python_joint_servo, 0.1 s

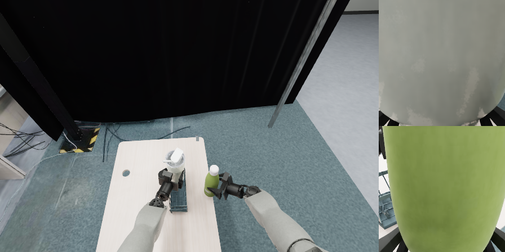R joints -16 -11 25 39 -5 26 45, 575 -62 149, 44 84 -32, 88 -47 -1, 71. L joints 8 7 -17 -47 10 -32 11, 630 129 184, 93 -35 -10, -35 -94 0, 80. Torso joints -92. Base. Camera 158 59 1069, 66 0 -75, 0 -100 0
right.servo_j([-0.274, -0.200, 0.433, 0.681, -0.089, 0.457, 0.788])
right.gripper.move(0.071)
left.servo_j([0.135, 0.128, -0.301, -0.814, 0.180, -0.554, 0.187])
left.gripper.move(0.080)
torso.move(-0.092)
base.move(0.000, 0.000, 0.000)

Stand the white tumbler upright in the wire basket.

right.gripper.move(0.029)
left.servo_j([0.152, 0.120, -0.302, -0.770, 0.180, -0.580, 0.193])
left.gripper.move(0.040)
